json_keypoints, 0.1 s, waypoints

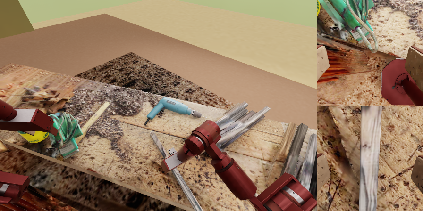R 422 -72 58, 22 12 -97, 49 -87 0, 74. L 447 417 270, 28 0 -96, -1 -100 0, 74. Base. Camera 129 0 729, 70 0 -71, 0 -100 1
{"right": {"points": [395.2, -87.0, 174.4, 398.8, -31.3, 58.2, 445.1, -113.1, 58.5]}, "left": {"points": [413.7, 417.0, 385.2, 446.5, 370.3, 269.7, 447.3, 464.3, 270.1]}, "base": [0.0, 0.0, 0.000]}

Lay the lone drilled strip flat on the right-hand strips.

{"right": {"points": [397.0, -84.9, 159.3, 404.7, -36.1, 43.3, 442.8, -103.5, 43.3]}, "left": {"points": [414.0, 415.9, 385.2, 446.6, 369.3, 269.6, 447.5, 463.3, 270.2]}, "base": [0.0, 0.0, -0.001]}
